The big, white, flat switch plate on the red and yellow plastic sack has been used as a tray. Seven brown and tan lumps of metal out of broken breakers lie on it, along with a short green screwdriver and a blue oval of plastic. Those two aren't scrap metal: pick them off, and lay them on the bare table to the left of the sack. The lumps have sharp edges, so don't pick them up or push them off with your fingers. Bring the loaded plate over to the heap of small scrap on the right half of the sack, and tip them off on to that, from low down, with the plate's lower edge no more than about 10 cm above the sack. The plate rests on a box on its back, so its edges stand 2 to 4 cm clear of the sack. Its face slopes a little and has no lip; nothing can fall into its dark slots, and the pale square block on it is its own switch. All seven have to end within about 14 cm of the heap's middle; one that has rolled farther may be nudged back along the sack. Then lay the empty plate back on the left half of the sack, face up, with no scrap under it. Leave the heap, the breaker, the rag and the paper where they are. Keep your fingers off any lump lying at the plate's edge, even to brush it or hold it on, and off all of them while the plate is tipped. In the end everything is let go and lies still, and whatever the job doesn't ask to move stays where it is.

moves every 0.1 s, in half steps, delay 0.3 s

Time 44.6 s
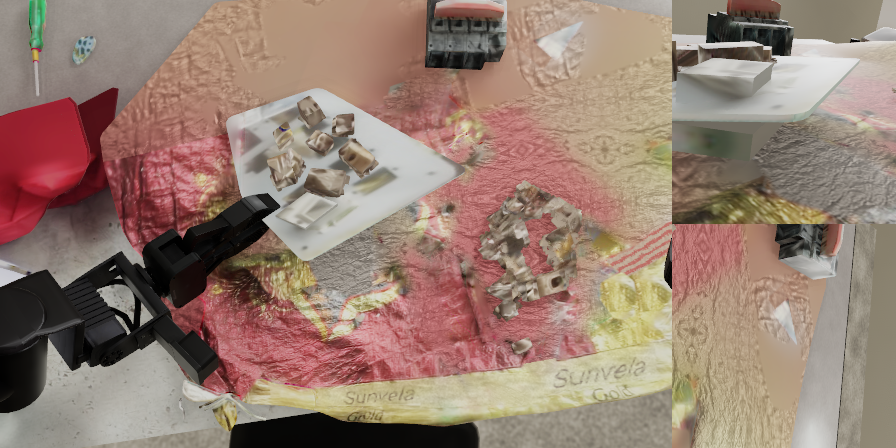C576 R595670292488559580599500515103e571659173 L477705305573531561488593467015e381630222

L500484500513498490490
L500482498516496487487
L500482498518496485489
L499482496520496485490
L500480498520496487492
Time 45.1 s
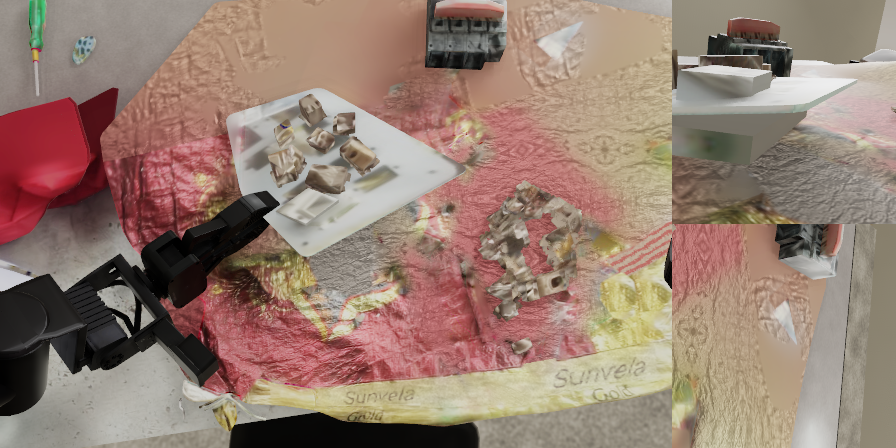C576 R595670292488559580599500515103e571659173 L477702306573522564494596474011e382631221

L502460502520496487492
L503446504522498487492
L501446504517498491492
L501452504511498494492
L500468502508500497492
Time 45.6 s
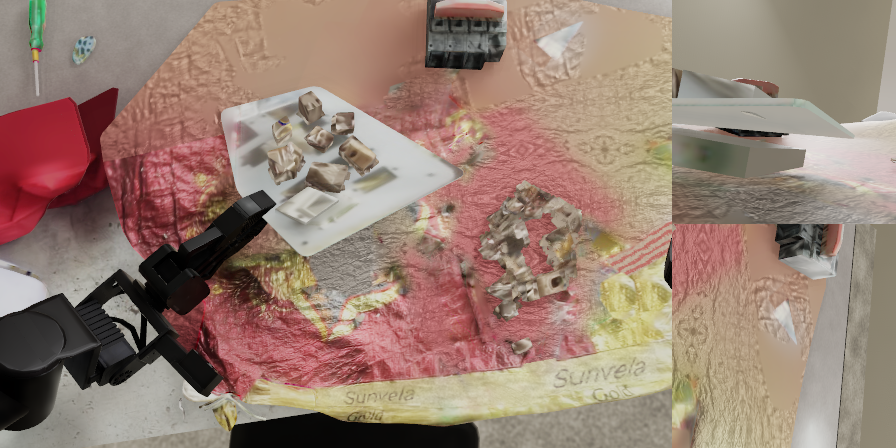C576 R595670292488559580599500515103e571659173 L477695305573502568505599491009e383634219

L501482504
L501488506
L501488506
L501486506
L501486504
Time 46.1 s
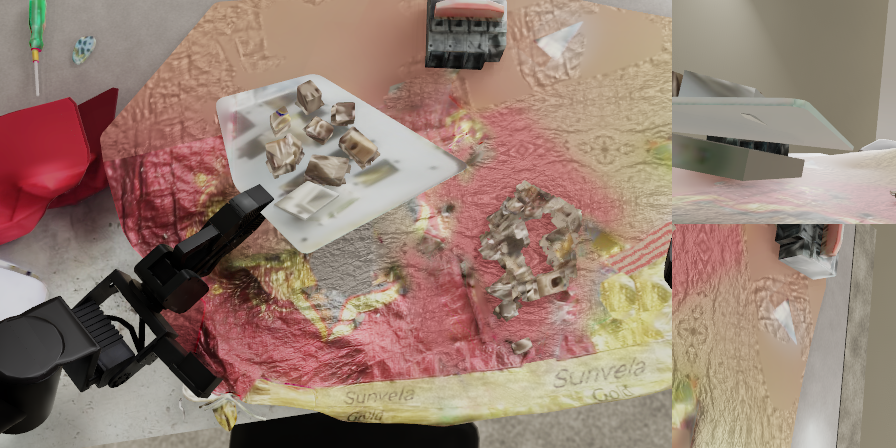C576 R595670292488559580599500515103e571659173 L477691305573499568506600495009e383633219

L501488504
L500494502
L500496502
hold
hold
hold
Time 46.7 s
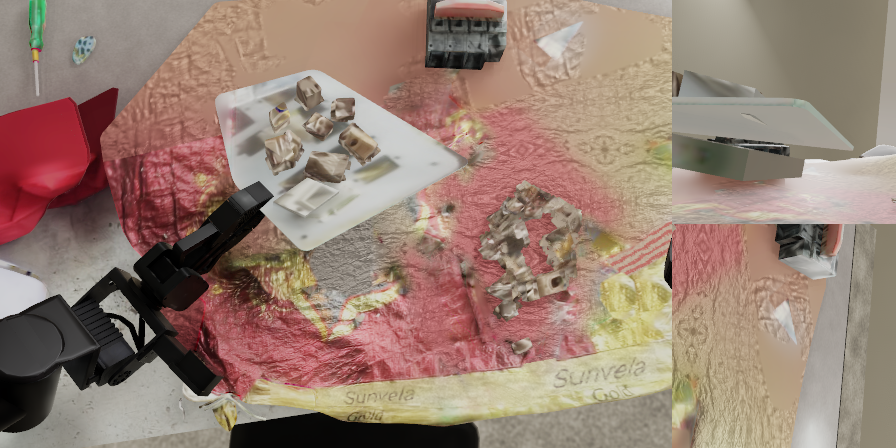C576 R595670292488559580599500515103e571659173 L477689306573497569507600497009e383634220

hold
L513500492498508498492
L526502484498516498492
L544504471498528498492
L555506464496538499492
L571504457496546499492
L575502461496548499492
L581500460495548497492
L581498462497550496492
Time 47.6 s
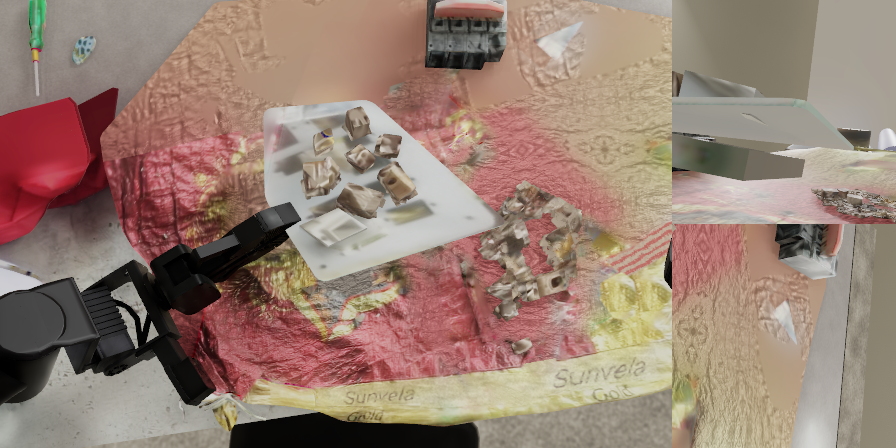C576 R595670292488559580599500515103e571659173 L489690296589498545507599491009e386636226

L580498464498546498492
L576494469498542498492
L562494481496530503492
L549496489495520509492
L532496499496510511492
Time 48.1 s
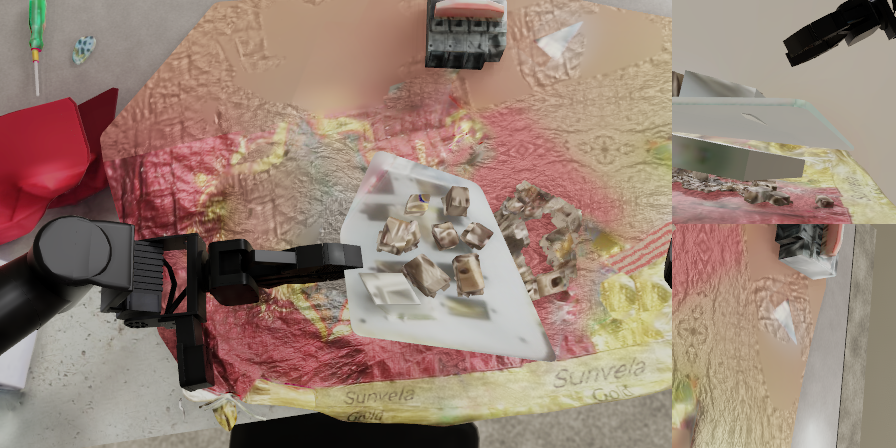C576 R595670292488559580599500515103e571659173 L508691283600498503503599485009e396642239

L524496498496504511492e508506503
L514496498497502505492e505506495
L505494495
L503498495
hold
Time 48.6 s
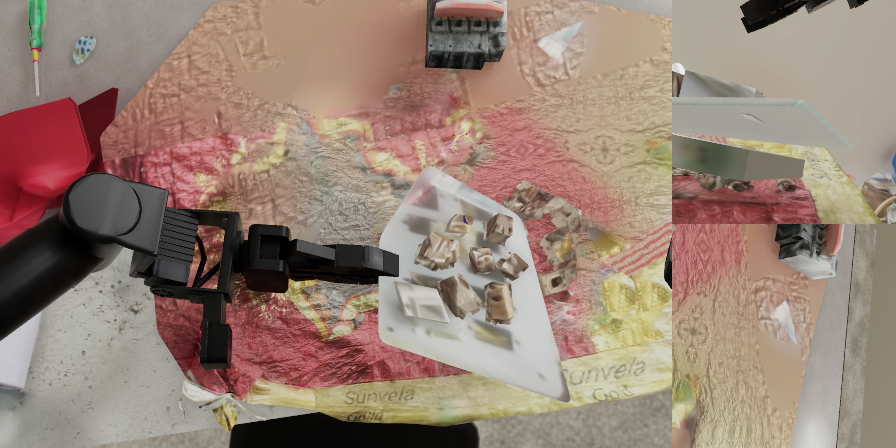C576 R595670292488559580599500515103e571659173 L515691282600506494493598483009e402644246

hold
hold
L504494497498500502492
L504492499497500508492
L502488502499500508492
L502488502499498508492
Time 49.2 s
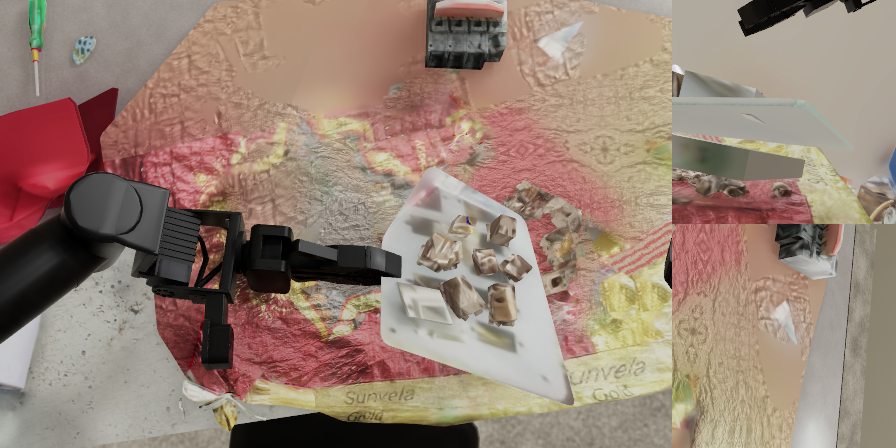C576 R595670292488559580599500515103e571659173 L516691282600507493492598482009e402644245

L502488502499498508492
L502488500499500508492
L502490500499500510492
L502486502499500508492
L502486502499500508492
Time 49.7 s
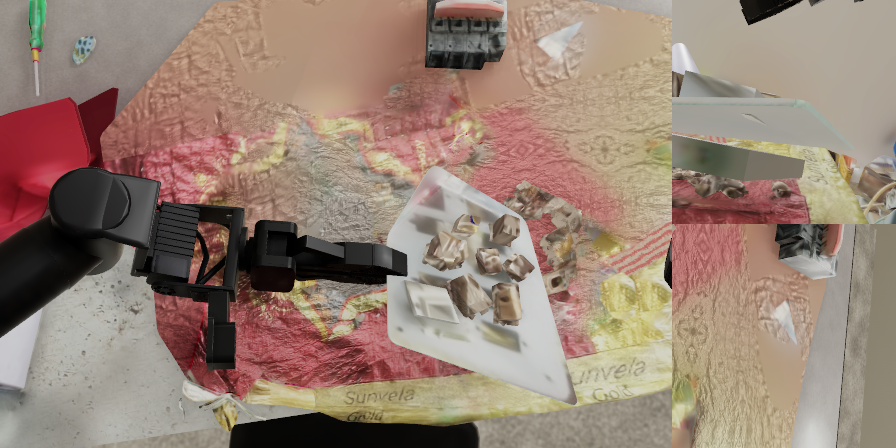C576 R595670292488559580599500515103e571659173 L517688282599515494484597480009e399642245

L501488504499500508492
L500488502499500508492
L500490502499500508492
L500490502499500508492
L498490502499500508492
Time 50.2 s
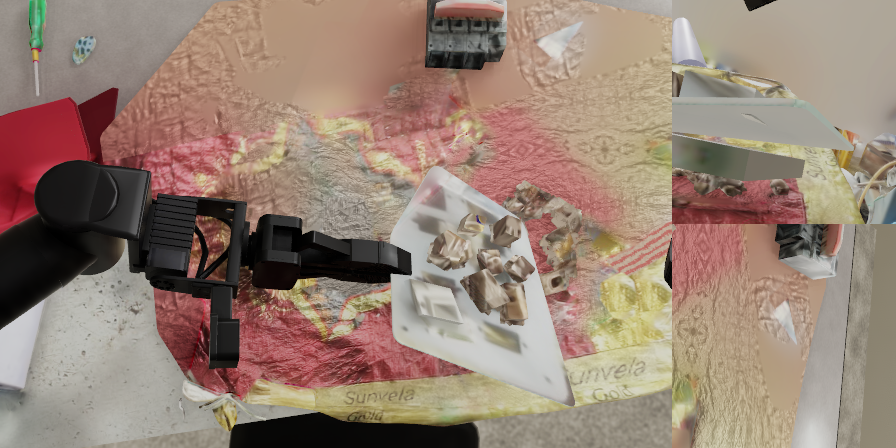C576 R595670292488559580599500515103e571659173 L518686282597522493477595479009e397640245

L496488501499500506492
L494490501499500506492
L488490500499500510492
L480486501500500512492
L476482500500500512492
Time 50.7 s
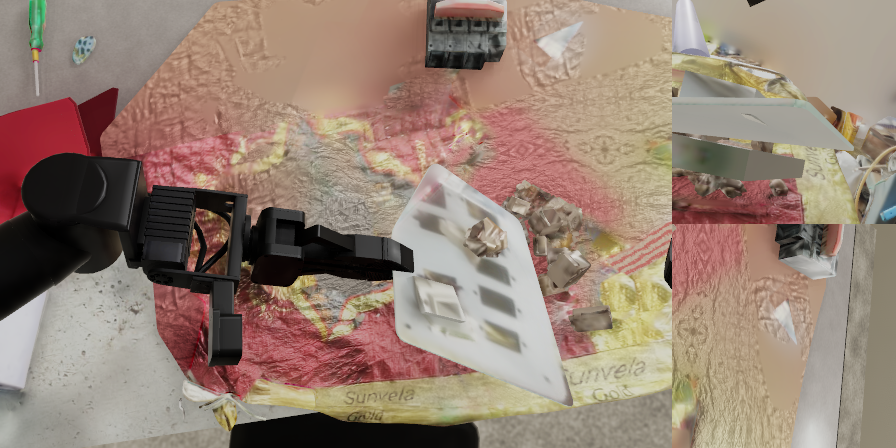C576 R595670292488559580599500515103e571659173 L518683282596528493471593477009e394637245

L472486500500500512492
L469484498500500512492
L467484499499500510492
L461476498501500508492
L453472497501500506492
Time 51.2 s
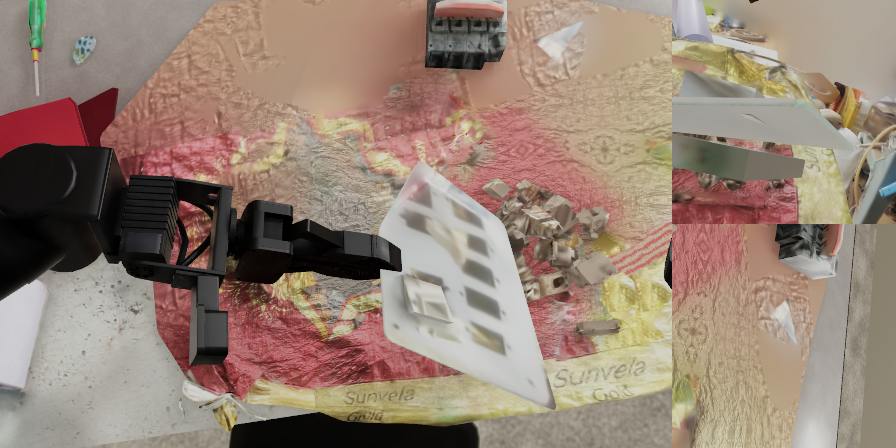C576 R595670292488559580599500515103e571659173 L513678282593536492463590476009e389632244

L453474499
L457480498
L476490500
L490500499
L496506501
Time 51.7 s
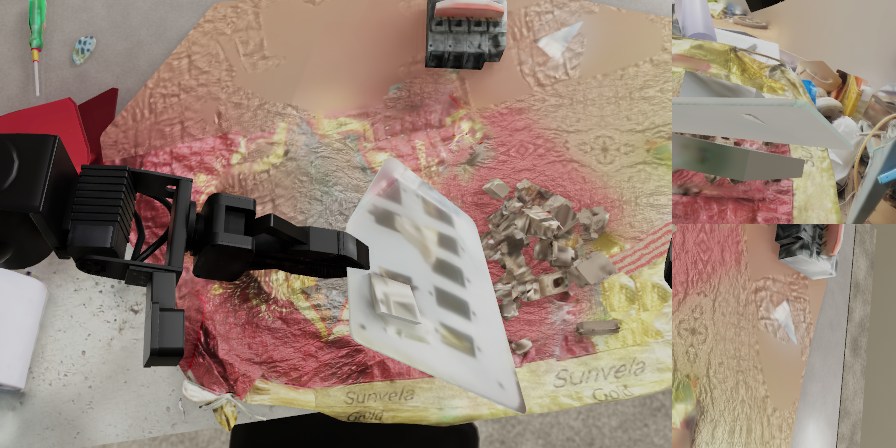C576 R595670292488559580599500515103e571659173 L504670281592539492461589476009e383624242

L496506501
L496506501
L496506501
L496504501
L498504500
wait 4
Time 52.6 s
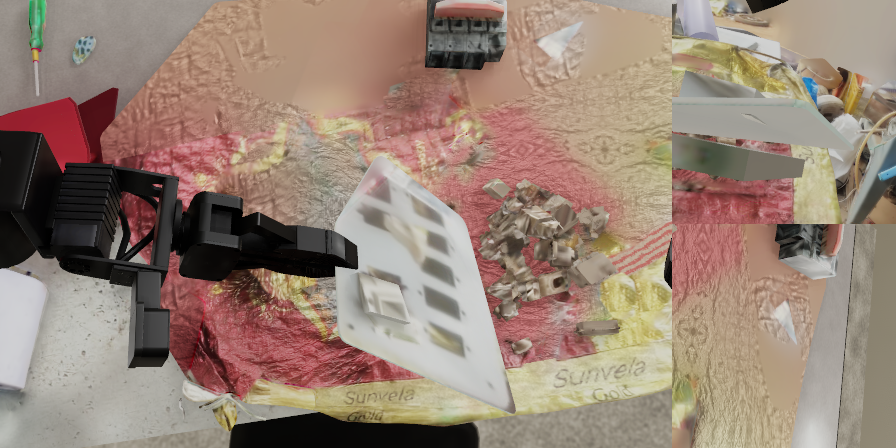C576 R595670292488559580599500515103e571659173 L502670281592539492460589476009e382622241

L490506512502492500492
L477512526506484497492
L458522545509472491492
L448530556512462486492
L433542564514452486492
L425544568514448484492
L423548568514448484492
L425552568515448482492
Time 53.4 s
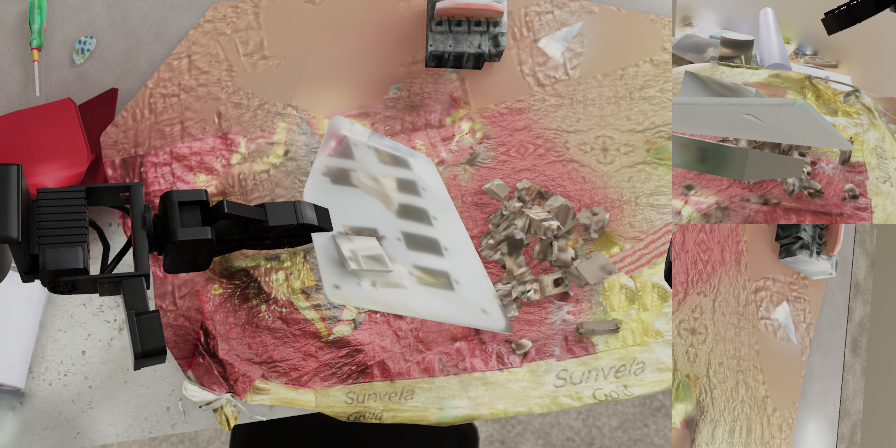C576 R595670292488559580599500515103e571659173 L492674296593528524477595478009e378619234

L438554558512456484492
L452556545506464487492
L474560528501478492492
L488568512495490497492e528558486
L498560502492498501492e523542491
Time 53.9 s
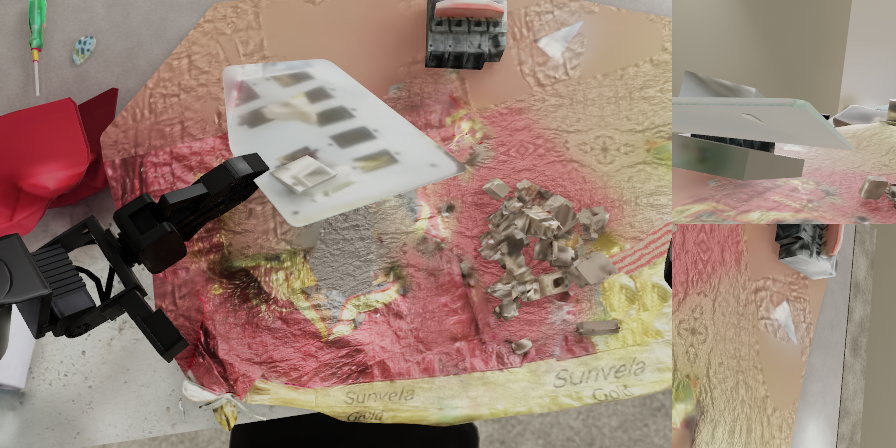C576 R595670292488559580599500515103e571659173 L474685314576510564499599486008e378623228

L498554502488498504492
L502546500485502508492
L502538498484502513492
L500526498486502512492
L497526496486504512492
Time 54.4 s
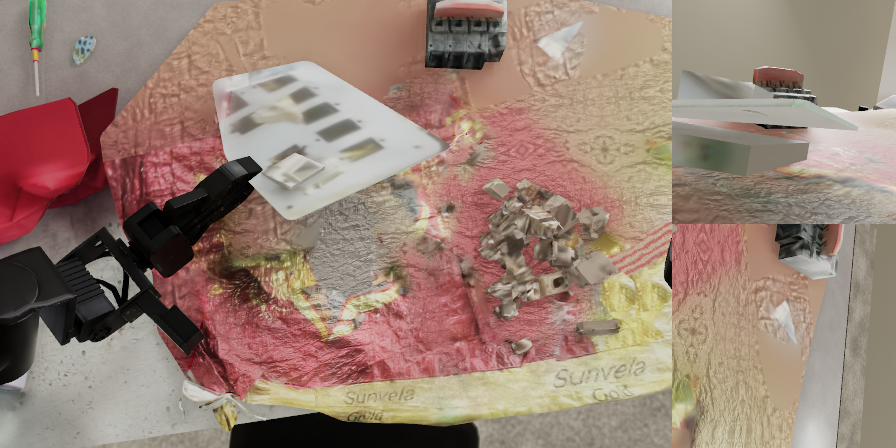C576 R595670292488559580599500515103e571659173 L473700316574517565498597477009e382631227

L495526495488504512491
L495524495488504512490
L495522495491502509490
L495514495497500505489
L497514492
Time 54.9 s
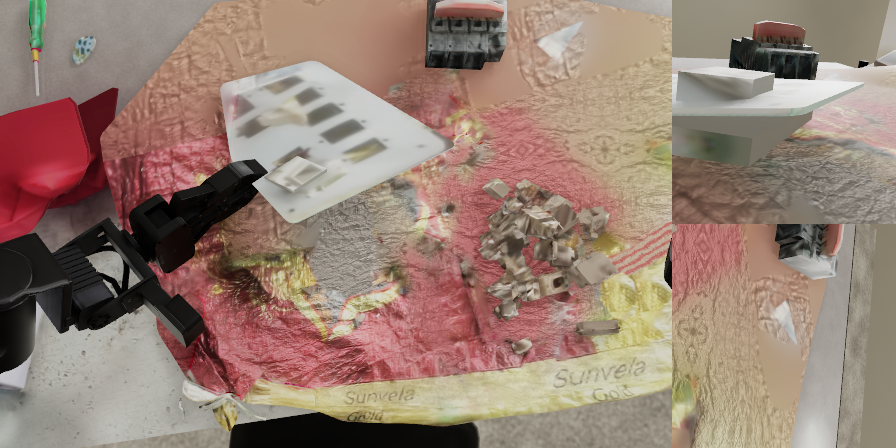C576 R595670292488559580599500515103e571659173 L473703316573529561490594468012e382630228

L495514493
L495514493
L495514493
L495512495
L497512494
L497508494
L499506496
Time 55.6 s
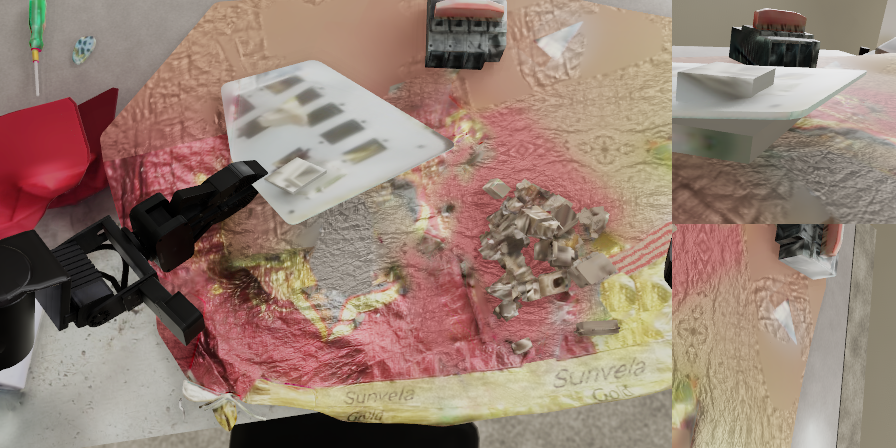C576 R595670292488559580599500515103e571659173 L473704316573530561489594467013e382630228

L499504496
hold
L502502498498500500514
L502502498498500500514
L502496500500500500511
L503490504
